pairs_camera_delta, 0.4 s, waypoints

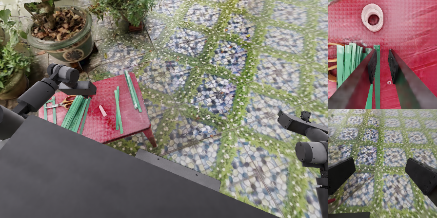R 579 37 708, 29 -29 91, 92 35 -18, 86. L -449 -78 933, 0 27 96, 100 -1 0, 19. Base. Head 23 63. Camera 842, -1 -44 -90

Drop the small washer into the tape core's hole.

R: position x=+0 y=+0 z=+0 rotation rx=-0.1 ry=+0.1 rz=+0.0 | L: position x=+18 y=+75 z=-28 rotation rx=-9.9 ry=+0.4 rz=+1.3 grip=-1 | base forward=+0 left=+0 turn_left=+0.1 | head pan=-0.2 tilt=-0.1
